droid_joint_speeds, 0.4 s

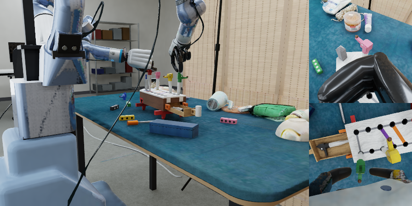R joints 88 -65 -25 -74 -98 54 22, 460 -86 197, -5 3 -100, 32 95 1, 30, tips -7 95 117, -23 117 144, -25 79 89, -39 79 74, -58 82 68. L joints -60 -95 -8 -114 44 82 132, 424 86 191, 65 41 -64, 55 -84 3, 19, tips 2 98 117, 24 115 143, 24 77 86, 39 75 74, 56 75 66. Camera -234 -966 266, 54 82 -18, 84 -55 0

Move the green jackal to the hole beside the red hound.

[0.00, 0.00, 0.00, 0.00, 0.00, 0.00, 0.00, 0.65, 0.000, 0.000, 0.000, 0.000, 0.000, 0.000, 0.000, 0.000, 0.000, 0.000, 0.000, 0.000, 0.000, 0.000, 0.000, 0.00, 0.00, 0.00, 0.01, 0.00, -0.01, 0.00, 1.00, 0.000, 0.000, 0.000, 0.000, 0.000, 0.000, 0.000, 0.000, 0.000, 0.000, 0.000, 0.000, 0.000, 0.000, 0.000]
